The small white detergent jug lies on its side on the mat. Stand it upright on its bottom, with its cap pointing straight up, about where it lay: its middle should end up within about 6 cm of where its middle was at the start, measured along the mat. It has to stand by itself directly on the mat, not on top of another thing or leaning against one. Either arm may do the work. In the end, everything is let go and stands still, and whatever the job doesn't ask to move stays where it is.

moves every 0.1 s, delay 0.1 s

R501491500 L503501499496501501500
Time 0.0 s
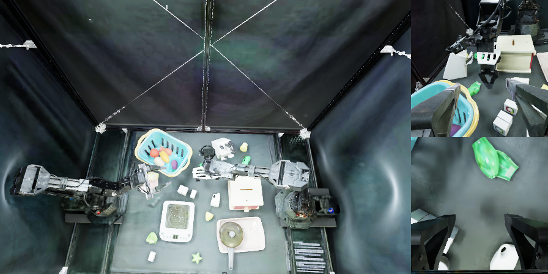C564 R509798340485598511401486490061 L467757331594513531530510405060

R501482500 L507502498493501502500
R504468499 L513502497489501502500
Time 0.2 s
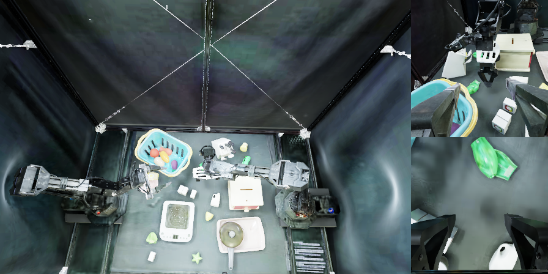C564 R510798340487599510401488490061 L467758331594515530529509405060

R504454501 L517500495486502502500
R503454501501500503500 L517499496487502502500
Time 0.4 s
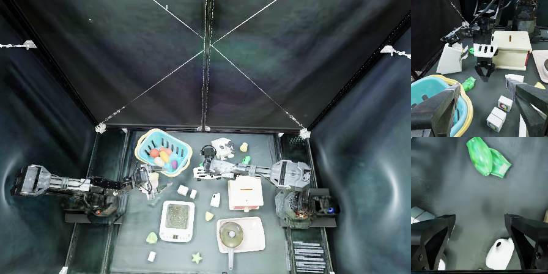C564 R511794339488599510401489490061 L469760330594519528528502404060

R508455502501499503500 L517498496487501503500
R514455501 L519500495486501504500
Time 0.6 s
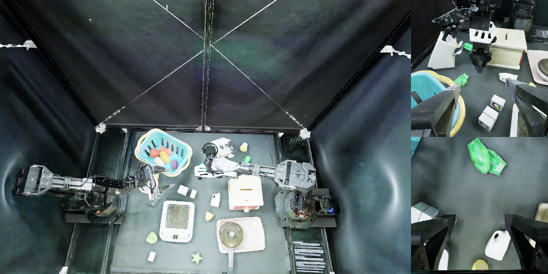C564 R512788339488599510401489490061 L471761329594524526528495404060

R515458502 L518498495487501503500
R522463503 L518500495487500504500
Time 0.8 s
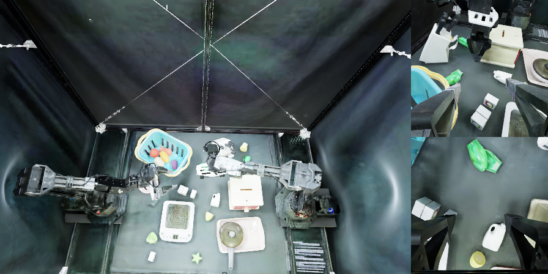C564 R514781339487599510401488489061 L474762328593530523528487405060

R529467503 L520500495487500505500
R530472503 L519499495487500504500
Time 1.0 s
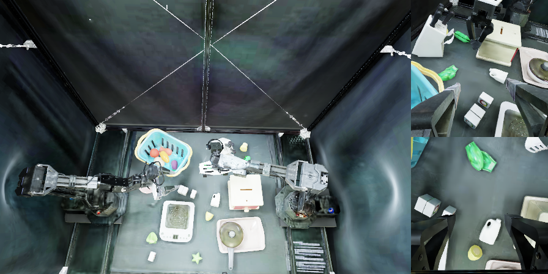C564 R518775339486598510401487489061 L476764327591535520528481406060

R533476502 L519499496487500505500
R537480502 L520500496487499506500
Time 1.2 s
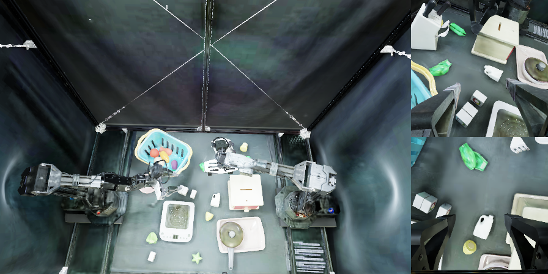C564 R523771339486598511401487489061 L479765326590540517529474408060

R535483502 L519499496488499505500
R537486502 L520500495487498505500
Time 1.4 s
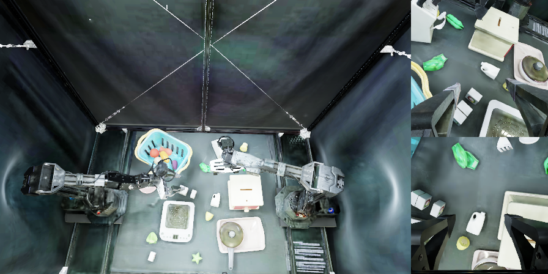C564 R529767339486598511401487489061 L482766326588546514531468410060

R540489501 L521500495487498506500
R538490502 L519500495488498505500
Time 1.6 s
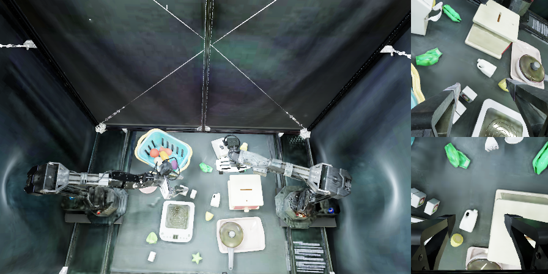C564 R535765339485598511402487489061 L485768325585551511533463413060

R538492502 L520500495488497506500
R541496501 L522501495488496508500
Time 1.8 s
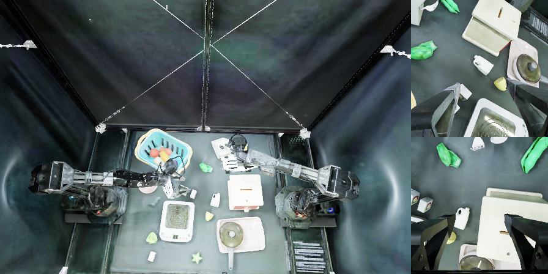C564 R542763339485598511402486489061 L488770324583556508537457418060

R535497501 L519499496491498507500
R529499501 L521501496492498508500
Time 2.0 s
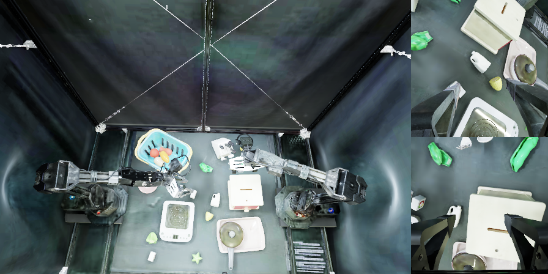C564 R549762339485598511402486489061 L491771323579561505542452423060

R525500500 L524503493488496510500
R517501501 L527505493487494512500
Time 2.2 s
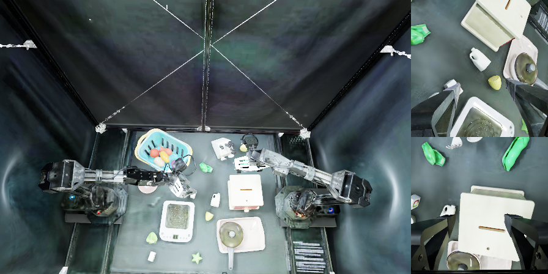C564 R553762339485598511402486489061 L494773322574567503547450427060

R509501501 L528506492487494512500
R503502501 L527506491488493512500
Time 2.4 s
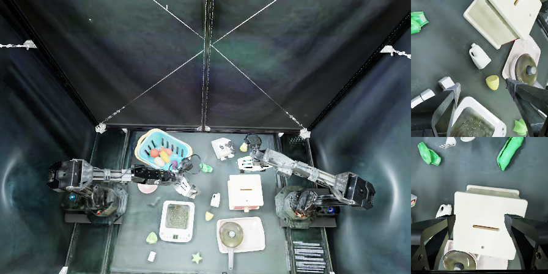C564 R556762339485598511402486489061 L498776321568573500555449434060

R502502501 L527505490488492512500
R502502501 L526506489490492513500
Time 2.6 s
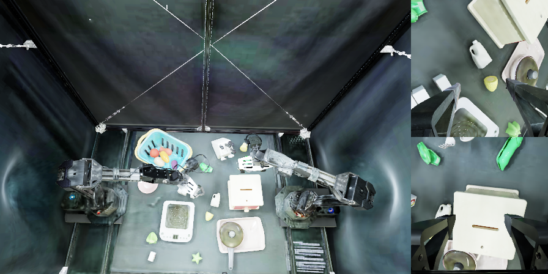C564 R556762339485598511402486489061 L502779321561579498564449442060

R502502501 L526506489491492514500
R502502501 L525507489492491514500
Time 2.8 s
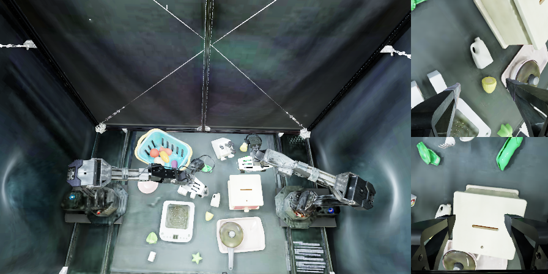C564 R556762339485598511402486489061 L505783320553585495573452450060

R501501501 L524506489493489513500
R501501501 L521505490495489512500
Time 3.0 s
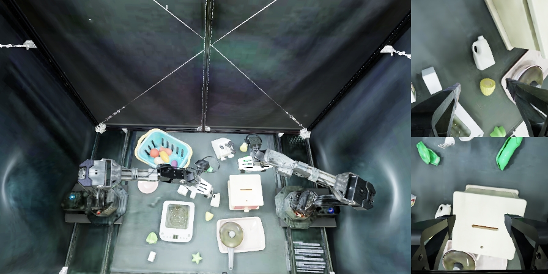C564 R556762339485598511402486489061 L509786319544590494581458459060

L518503490497491510500
L515499492498493507500
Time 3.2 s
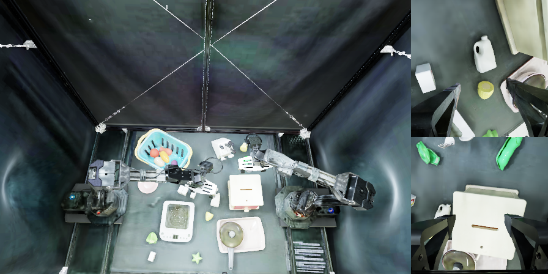C564 R556762339485598511402486489061 L512789318536593494587465466060

L513496493499494506500
L512495494499494505500
